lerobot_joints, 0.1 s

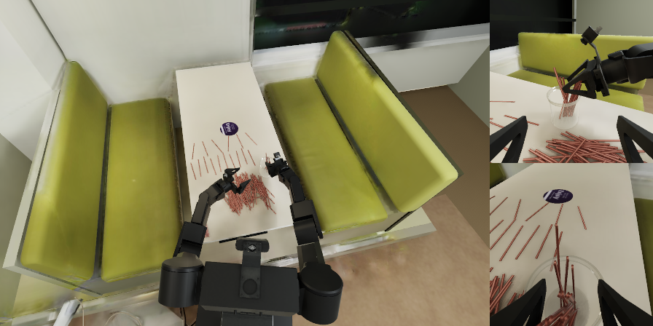R joints -49 5 21 -34 -15 23 14, 706 -78 120, 77 48 -41, 53 -85 1, 49. L joints 27 -9 -12 70 17 -40 -8, 570 61 181, 68 -74 -4, -74 -68 0, 84. Camera -132 14 1319, 56 3 -83, 8 -100 1
{"right_j1.pos": -48.6, "right_j2.pos": 4.7, "right_j3.pos": 21.1, "right_j4.pos": -34.1, "right_j5.pos": -14.6, "right_j6.pos": 23.4, "right_j7.pos": 13.9, "right_grip.pos": 49, "left_j1.pos": 26.7, "left_j2.pos": -9.3, "left_j3.pos": -11.8, "left_j4.pos": 69.7, "left_j5.pos": 17.4, "left_j6.pos": -40.2, "left_j7.pos": -8.2, "left_grip.pos": 84}

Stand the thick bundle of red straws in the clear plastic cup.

{"right_j1.pos": -41.6, "right_j2.pos": 7.9, "right_j3.pos": 18.2, "right_j4.pos": -50.7, "right_j5.pos": -17.5, "right_j6.pos": 23.1, "right_j7.pos": 23.7, "right_grip.pos": 80, "left_j1.pos": 26.7, "left_j2.pos": -9.3, "left_j3.pos": -11.8, "left_j4.pos": 69.7, "left_j5.pos": 17.4, "left_j6.pos": -40.2, "left_j7.pos": -8.2, "left_grip.pos": 85}
